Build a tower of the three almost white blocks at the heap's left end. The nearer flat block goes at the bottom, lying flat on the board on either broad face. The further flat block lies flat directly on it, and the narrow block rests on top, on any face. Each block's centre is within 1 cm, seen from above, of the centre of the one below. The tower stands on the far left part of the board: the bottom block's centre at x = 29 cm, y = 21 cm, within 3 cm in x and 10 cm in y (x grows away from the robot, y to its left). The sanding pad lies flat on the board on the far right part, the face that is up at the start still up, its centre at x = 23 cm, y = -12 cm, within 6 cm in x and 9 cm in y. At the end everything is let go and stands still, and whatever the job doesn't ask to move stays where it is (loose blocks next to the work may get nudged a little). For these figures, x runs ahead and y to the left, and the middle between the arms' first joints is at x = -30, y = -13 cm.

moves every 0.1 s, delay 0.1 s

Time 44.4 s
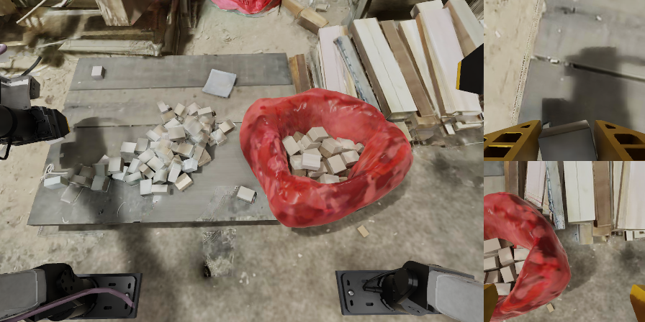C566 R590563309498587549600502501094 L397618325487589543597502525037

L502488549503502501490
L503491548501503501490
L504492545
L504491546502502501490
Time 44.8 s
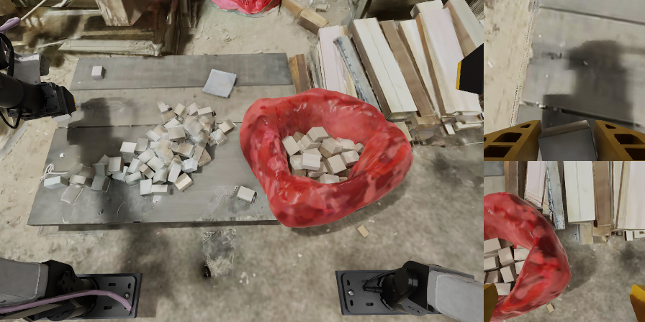C566 R590563309498587549600502501094 L397618339489589543598502522037

L504490547502503501490
L503489549503503501490
L505490549503504500490
L508491548503506499490
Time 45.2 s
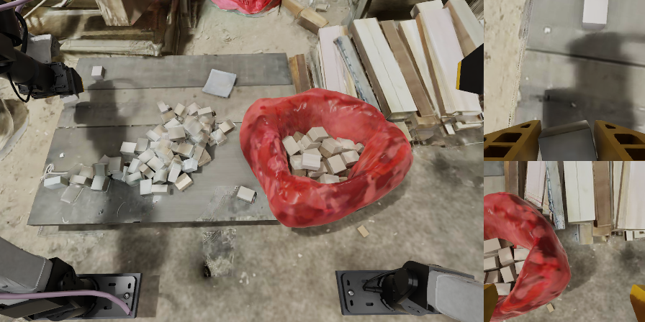C566 R590563309498587549600502501094 L398618353490590543598502519037

L510491549503507499490
L510492535503506499490
L510492536503506499490
L509491540503506499490
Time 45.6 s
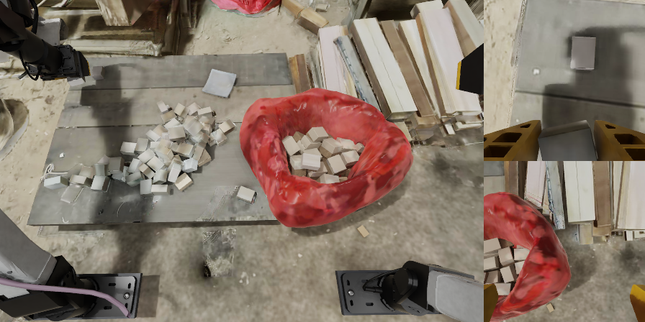C566 R590563309498587549600502501094 L399618365492590543599501516037

L509491547504507500490
L510496544503507500490
L510498542503506500490
L508502536504504500490
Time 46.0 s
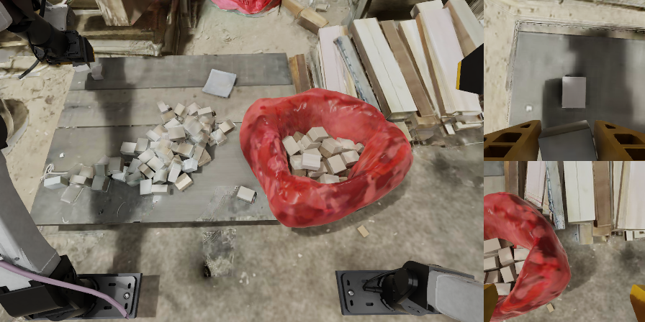C566 R590563309498587549600502501094 L399618378494590544599501512037

L506505529506503500490
L506511515503502500490
L507512508501502500490
L508514503499502499490
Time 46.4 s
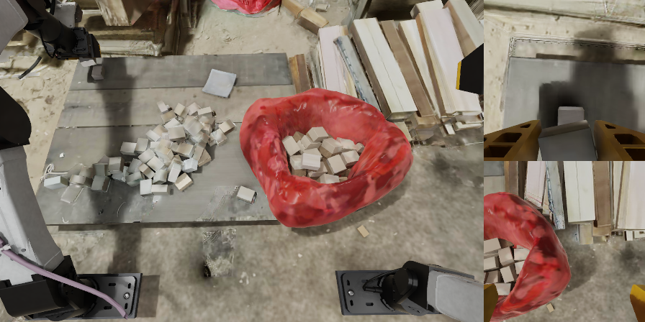C566 R590563309498587549600502501094 L399622385493589546599501511037

L508517501498502499490
L508520499497502499490
L506520499497502499490
L504517500498502499490
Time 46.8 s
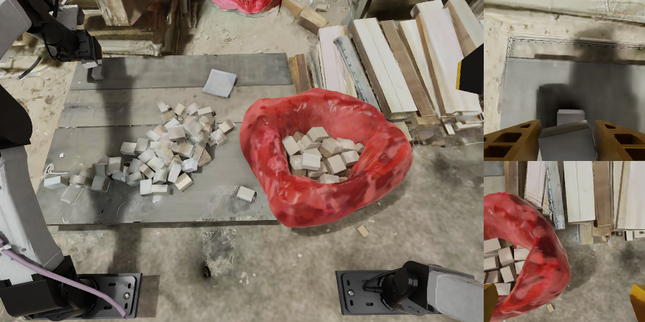C566 R590563309498587549600502501094 L399624385494589546599501511037

L503514500
L501512500
L499512499
L500511500
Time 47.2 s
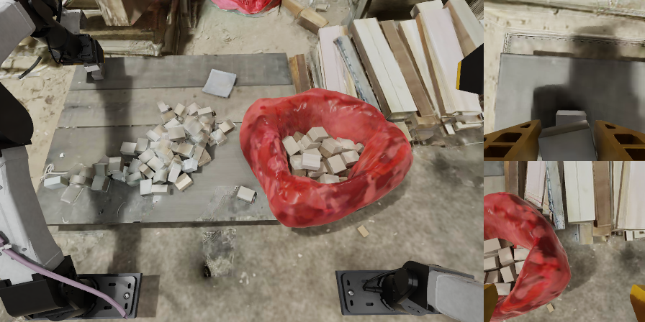C566 R590563309498587549600502501094 L399627385494589545599501511036

L501511500
L501509500
L501509500
L501508500
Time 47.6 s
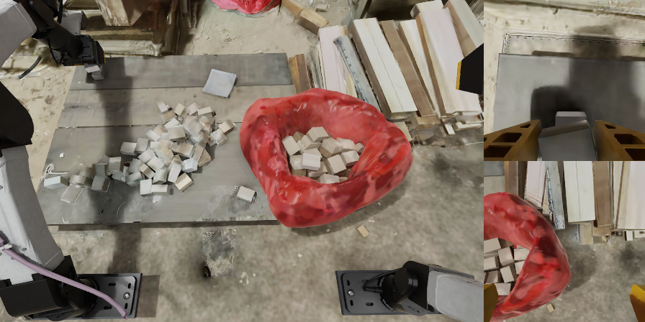C566 R590563309498587549600502501094 L399627385494589545599502511036

L501507500
L501507500
L501508500
L501508500
L501507500
L501508500
L501508500
L501507500
L501508500
L501507500
L501508500
L501507500
L501508500
L501507500
L501507500
L501507500
L501507500
L501507500
L501508500
L501507500
L501507500
L500505500
L500505500
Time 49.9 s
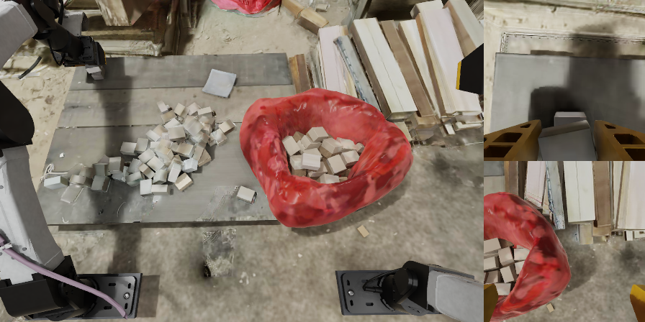C566 R590563309498587549600502501094 L399628385494589545600501510036

L500505500
L500505500
L500505500
L500505500
L501504499
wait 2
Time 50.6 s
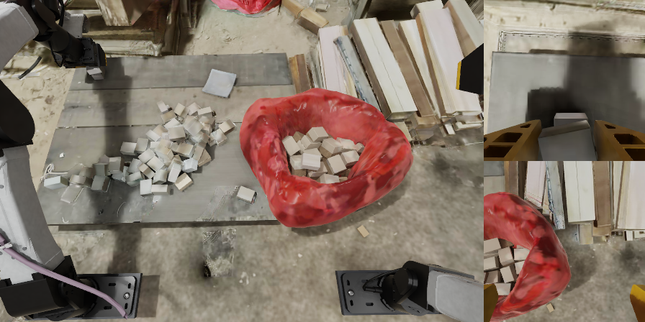C566 R590563309498587549600502501094 L399629385495589544600501509036

hold
hold
L500500501500499500490
L500501500
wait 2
L500501500499499500517
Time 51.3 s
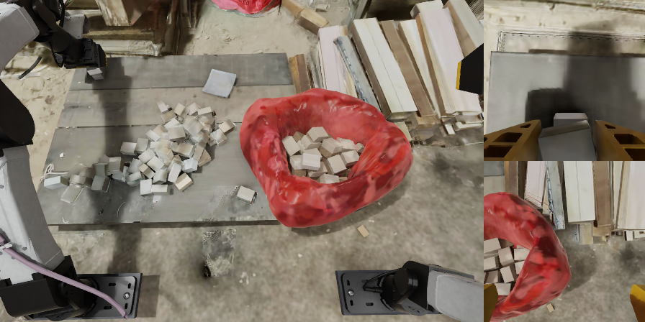C566 R590563309498587549600502501094 L399630385495589544600501509036

L500501500499499500517
L500500500499499500512
hold
L500496502
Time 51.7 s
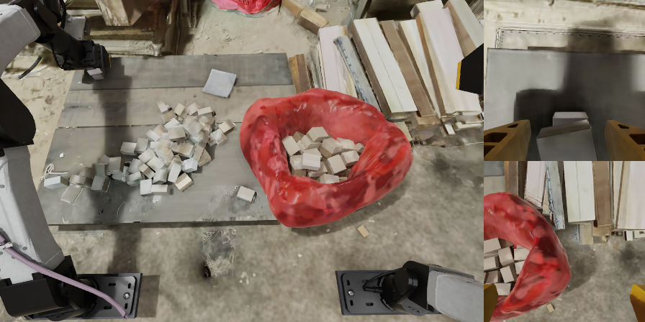C566 R590563309498587549600502501094 L399631384496590543600501509052

L500495502
L501474497502499500500
L501453491503499500500
L501443482506503501500
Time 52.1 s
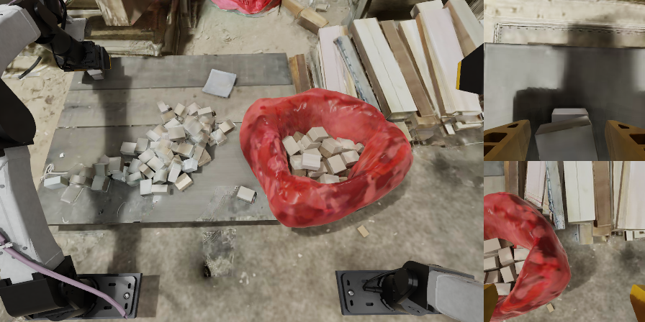C566 R590563309498587549600502501094 L400632383496591541600500509052

L500431478510507502500
L498433471511513502500
L498444466510518502500
L500462473507515502500
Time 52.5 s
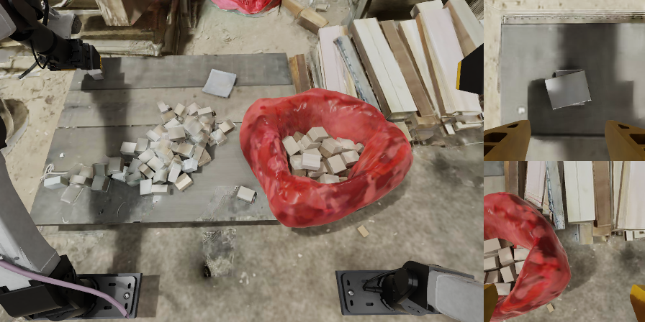C566 R590563309498587549600502501094 L399621373499590543600500503052

L502473471505517502500
L504476468505520502500
L504474473505517502500
L502469474506517502500
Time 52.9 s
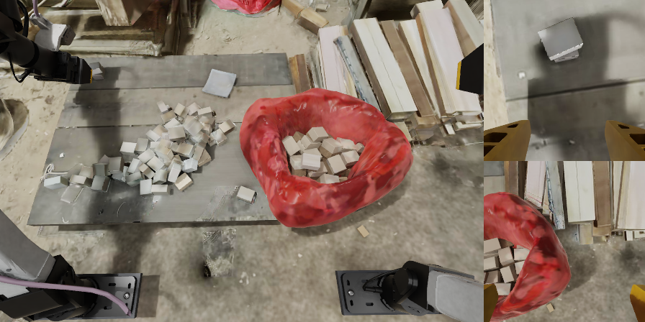C566 R590563309498587549600502501094 L399620362506591541599499487052

L504471469506519501500
L505475469505518500500
L503476466505519501496
L504476464505521501500
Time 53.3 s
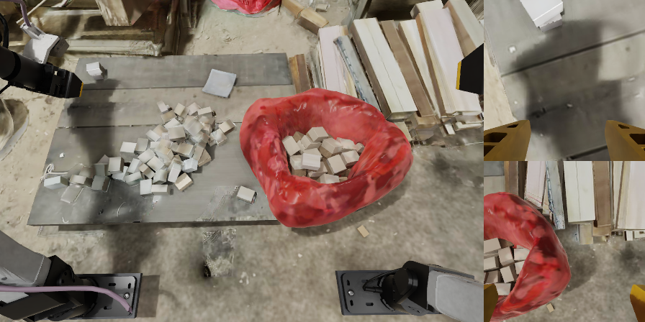C566 R590563309498587549600502501094 L398618351513591540596498472052

L504476471505518501500
L503475472507519501500
L504477467507521501500
L505479472506518501500
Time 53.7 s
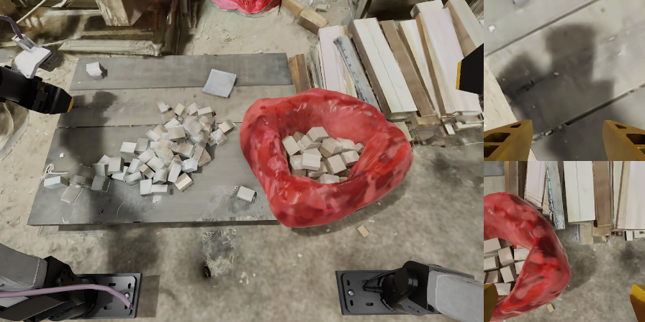C566 R590563309498587549600502501094 L398617340521591536590496457049

L503478472507519502500
L504479468507521502500
L504480472507517501500
L502480472508519502500
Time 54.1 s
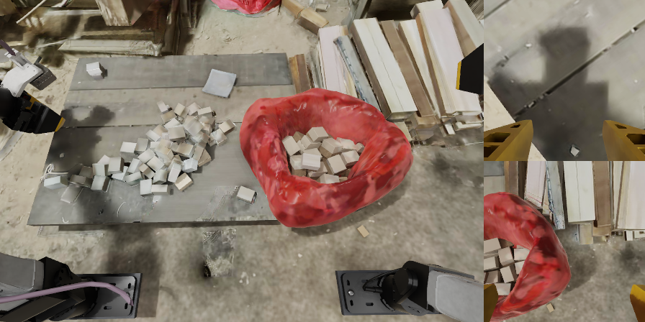C566 R590563309498587549600502501094 L397616328528591532582495442049

L504481468507521501500
L504482473506518501500
L503482473508519502495
L504482468508521502495
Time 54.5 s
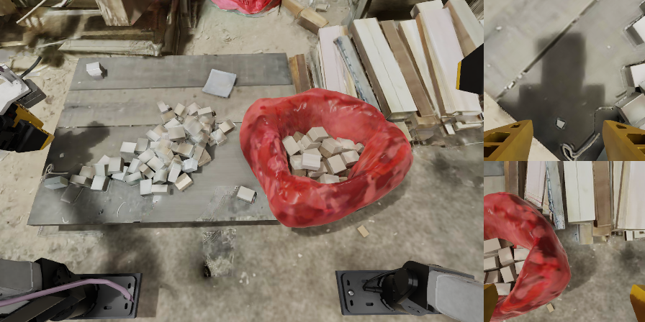C566 R590563309498587549600502501094 L397615318534590527571495430048

L503483473507517502500
L500485473507519504500
L499487468505520504500
L499489468503518504500
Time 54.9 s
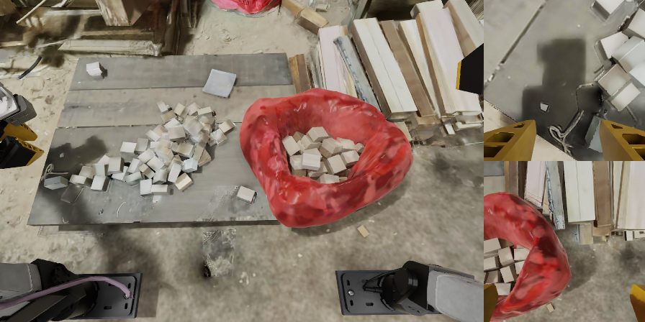C566 R590563309498587549600502501094 L397613308539590522559495419044

L497492471505517505500
L499496470504517505500
L500496477504513504500
L499502488503509503500
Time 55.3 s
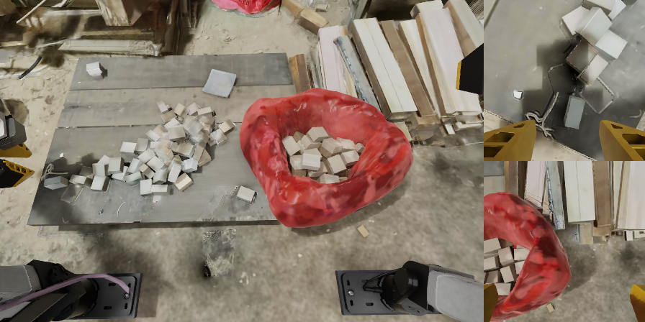C566 R590563309498587549600502501094 L396614298541590517546495411044

L499506496503505503500
L499510498502503502500
L498510499
L498509499
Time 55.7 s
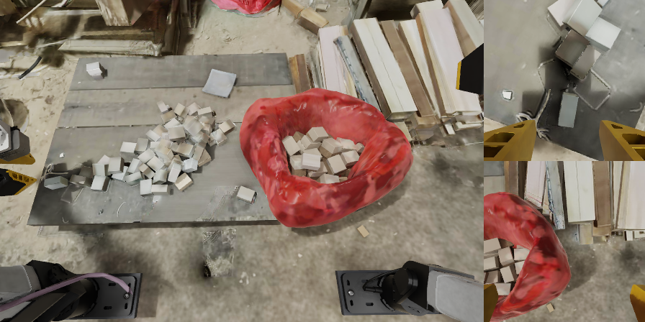C566 R590563309498587549600502501094 L396617296541590516541497409044

L499506499
L501505499499500499500
L501505500500500499500
L502506501
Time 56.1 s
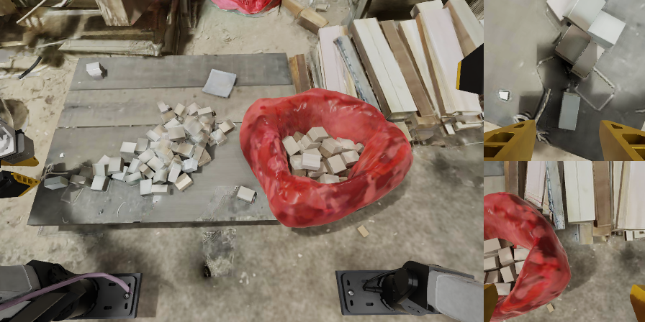C566 R590563309498587549600502501094 L395620296541590516541497409044

L503505501502500498500
L504504502502500497500
L504501502502500497500
L503499502502500498500
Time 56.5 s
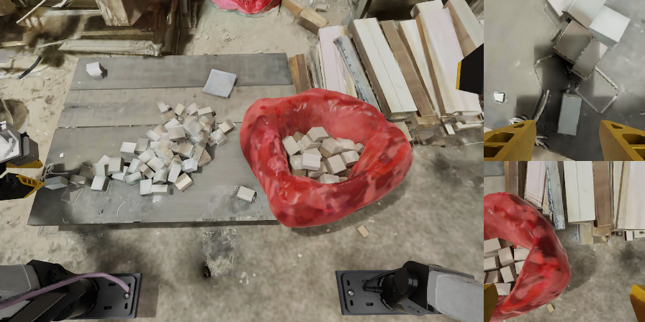C566 R590563309498587549600502501094 L396623296542589516541497409044

L502497502
L502497502
L502497502
L502497502
L502497502
L502496502
L502497502
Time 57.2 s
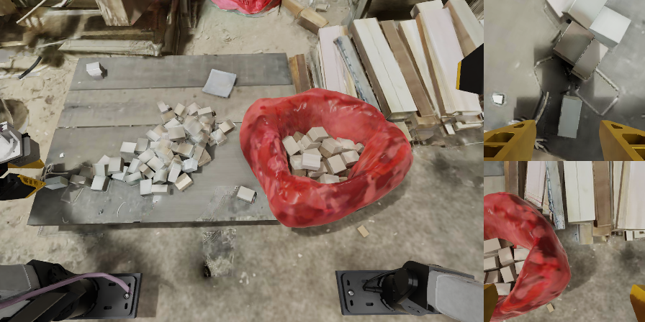C566 R590563309498587549600502501094 L396623296543589516541497409044

L501497502
L501497501
L501497501
L500498501
L500498501
L501497501
L501498501
L501498501
L501498501
L501497500
L501497501
L500498501
L500498501
L500498501
L500498501
L500498501
L499506496500503501500
L498512492498506502500
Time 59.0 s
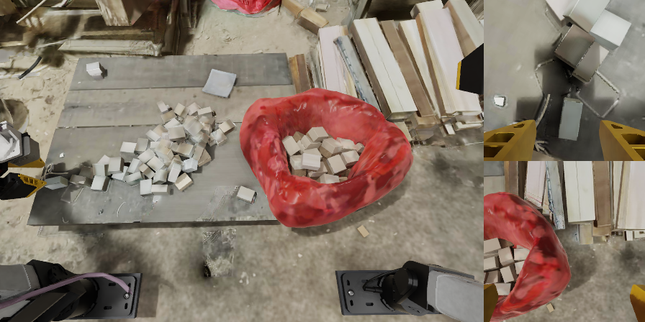C566 R590563309498587549600502501094 L396623297543589517541498409044

L498513491498507502500
L498515493498505502500
L497515494498503502500
L498514495498502502500
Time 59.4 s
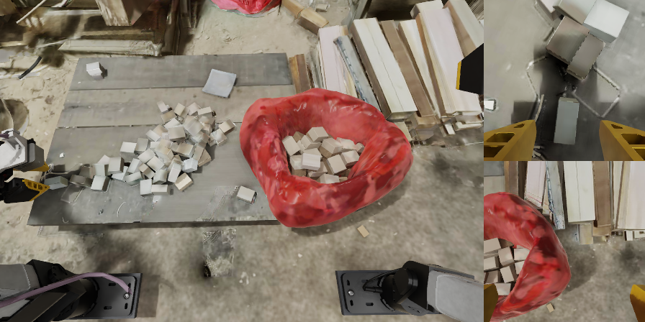C566 R590563309498587549600502501094 L396626295544589515536498407044

L498512495497501502500
L499511497498500501500
L500510499499500500500
L501508498
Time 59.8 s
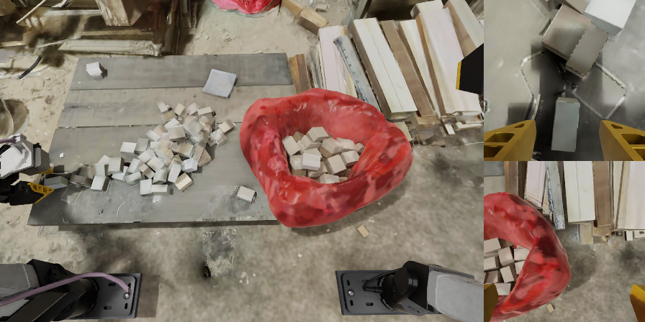C566 R590563309498587549600502501094 L396630295543589515535499406044

L502506499499500499500
L502506501500500498500
L502505501
L502503500
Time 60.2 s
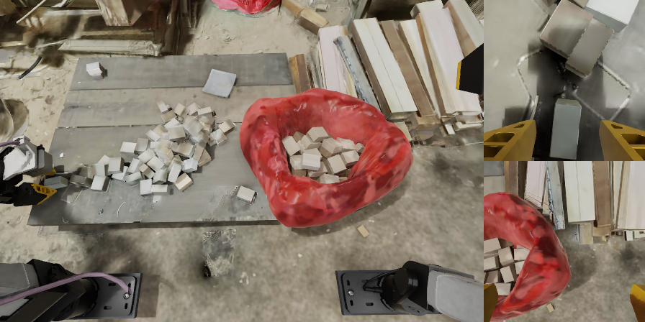C566 R590563309498587549600502501094 L396632295543589515535499406044

hold
hold
hold
L501501500500500500463
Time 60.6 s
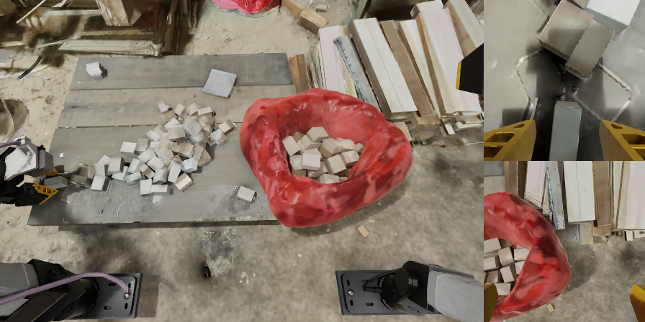C566 R590563309498587549600502501094 L396633295544588515535498407044

L501501500500500500463
L501501500500500500485
L501500500500500500492
L501500499500500500492
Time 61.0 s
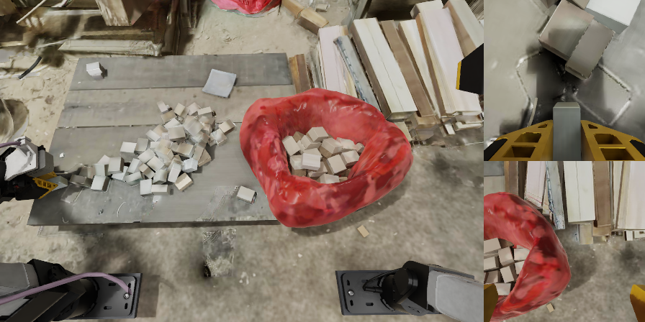C566 R590563309498587549600502501094 L397633295544588515535498407016

L501500499500500500492
L494480507504500504490
L487460514508500508490
L490445518508493507490
L495435520507486506490
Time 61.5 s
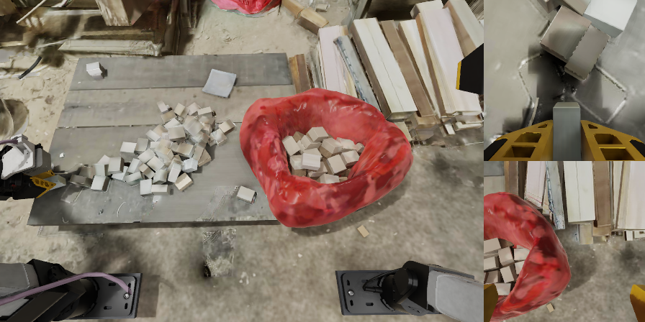C566 R590563309498587549600502501094 L396629296543589516536500407016

L502452529502480501490
L504471540498477497490
L504483547498476497490
L500489549499475499490
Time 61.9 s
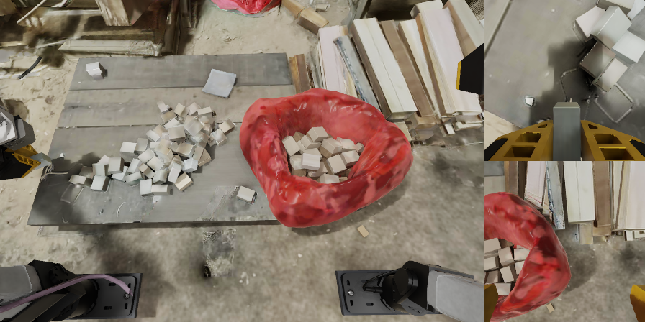C566 R590563309498587549600502501094 L396617302539589524547503412016

L498491540499478500490
L498490539498477499490
L498490542498476500490
L497491537499480501490
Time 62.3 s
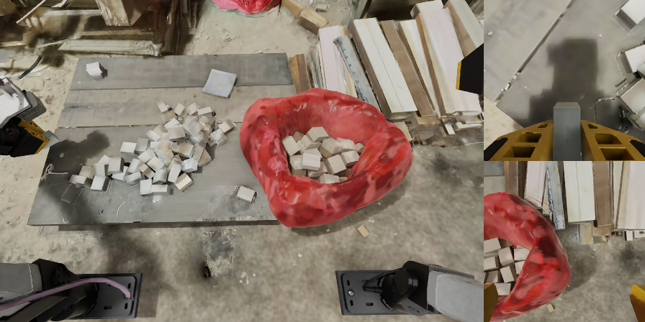C566 R590563309498587549600502501094 L397616317533589532566503425016

L498490537499479501490
L497489541499478501490
L497489538500481501490
L498489539500479500490
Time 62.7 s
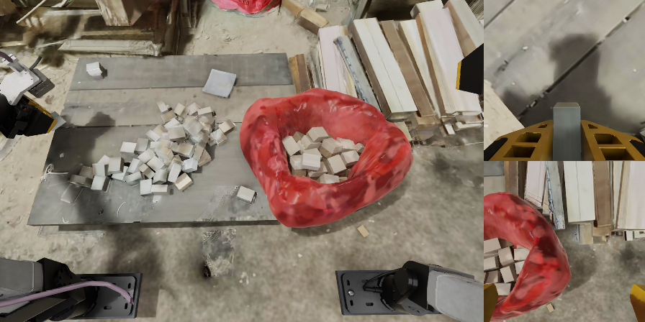C566 R590563309498587549600502501094 L398615329527589537577503437016

L497489542500478500490
L497489539501480501490
L498489540501479501490
L497489542501478501490
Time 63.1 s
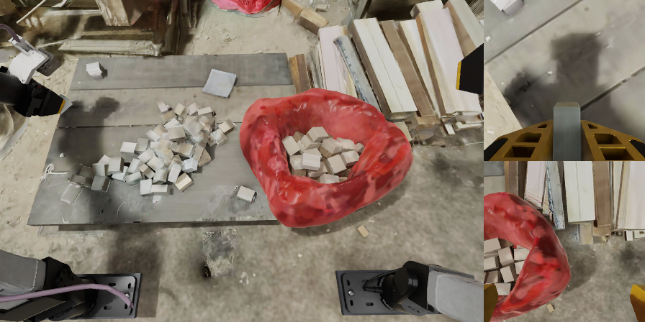C566 R590563309498587549600502501094 L399615340522589541587502451016

L496488539501480501490
L497489539501479501490
L496488543502478501490
L497487538502480502490
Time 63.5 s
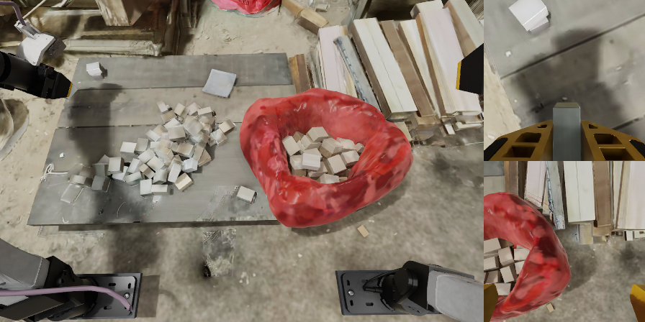C566 R590563309498587549600502501094 L399614351515589543594501466016

L498489539501478502490
L498489542499476501490
L499489547500474501490
L499490548501473502490
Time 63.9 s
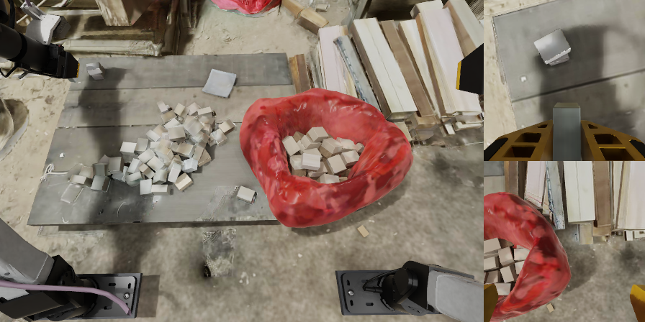C566 R590563309498587549600502501094 L400613364508589544599500483016

L497490536502478502490
L495491532502480503490
L494493531502481503490
L494498531504485503490
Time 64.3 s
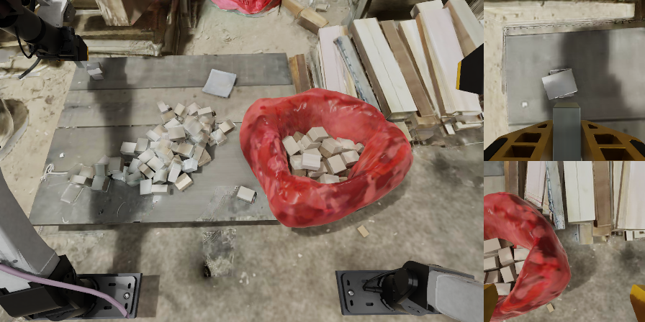C566 R590563309498587549600502501094 L401614375500590544600500501016

L497503526505490503490
L498509514503494502490
L499508508501495502490
L501509502499496502490
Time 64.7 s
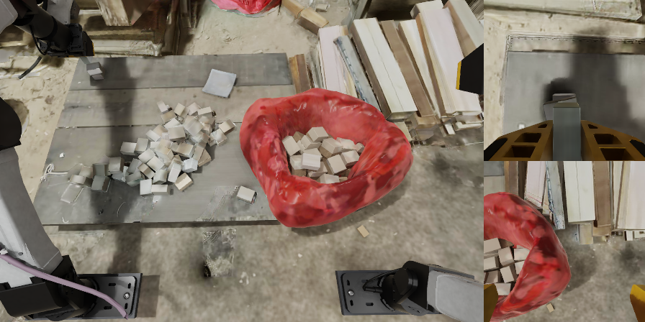C566 R590563309498587549600502501094 L401617382497589546600499508016

L501513500498497501490
L502516499497498501490
L502513499498498502490
L499512500498498502490
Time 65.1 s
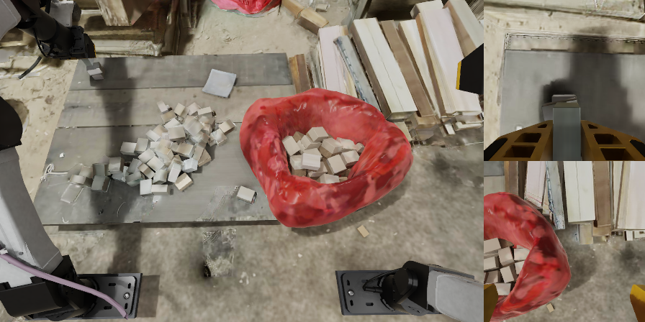C566 R590563309498587549600502501094 L401620382497589545600499509016

L498510500499498501490
L495508501
L494509500
L495507500
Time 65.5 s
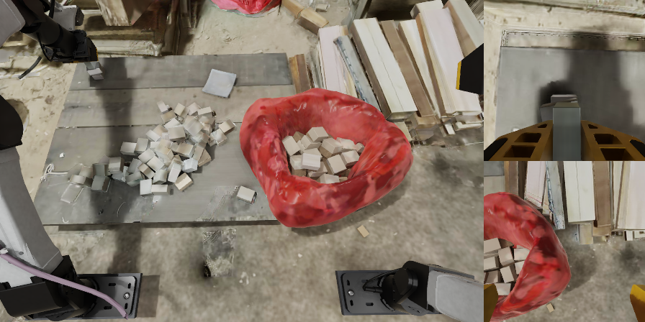C566 R590563309498587549600502501094 L401622382497589545600499509016

L496506500
L496505500
L496505500
L496505500
L496505500
L496505500
L496504500
L496504500
L496504500
L496505500
L496504500
L496504500
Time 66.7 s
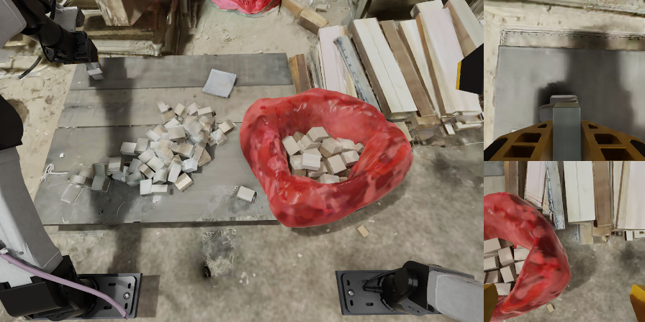C566 R590563309498587549600502501094 L401623382497589545600499509016

L496503500
L496503500
L496503500
L496503500
L497502500
L497501500
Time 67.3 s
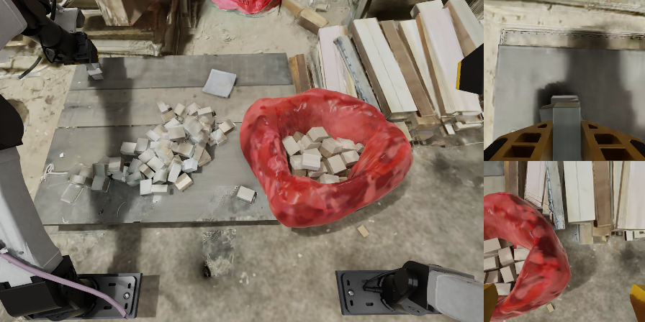C566 R590563309498587549600502501094 L401624382497589545600499509016

L498500500
L498500500
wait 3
L498502499
L499505499499500501490
L500504499
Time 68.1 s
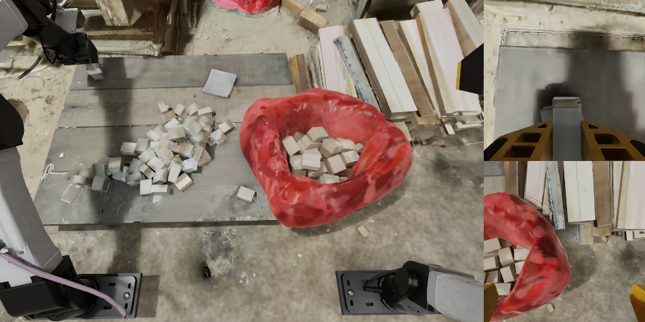C566 R590563309498587549600502501094 L400624382497589545600499509016

L500504498
L500504498498500501520
L500504498498500501520
L500504498498500500513
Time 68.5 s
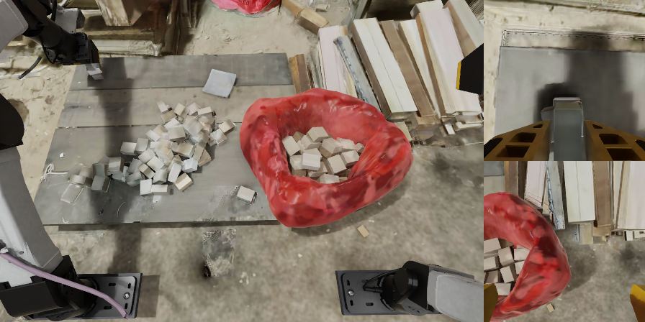C566 R590563309498587549600502501094 L400624382496589545600500509028

hold
hold
L501497500
L501472497503500501500
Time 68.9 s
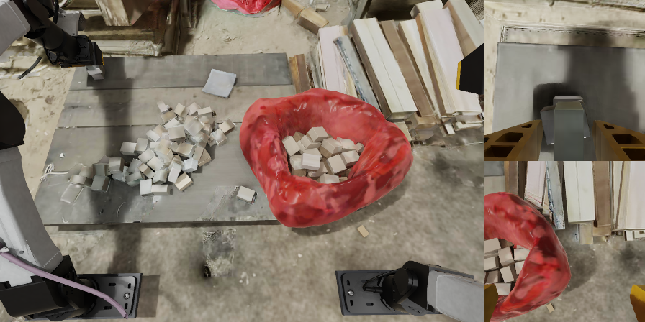C566 R590563309498587549600502501094 L400626381496590543600500509035

L501447495506500502500
L501438481507500502500
L501428470509500502500
L500427464510500502500
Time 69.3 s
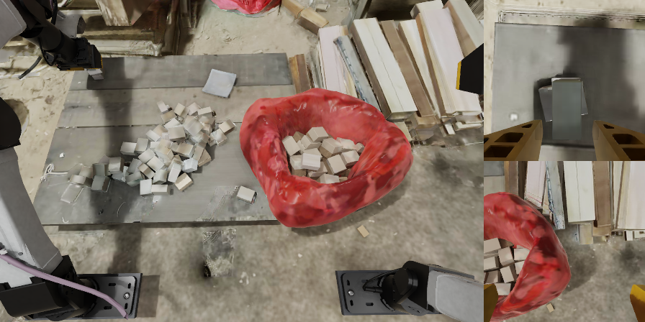C566 R590563309498587549600502501094 L401623376497592539600499510035

L498437465509500502500
L499452467507501502500
L501468478505502502500
L502473481504502501500
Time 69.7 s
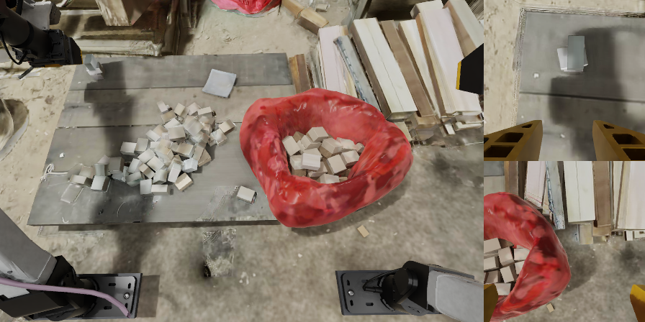C566 R590563309498587549600502501094 L400609364495590543599500512035

L503473482504502501500
L503471481504502501500
L502468484505502501500
L503471489505502501500
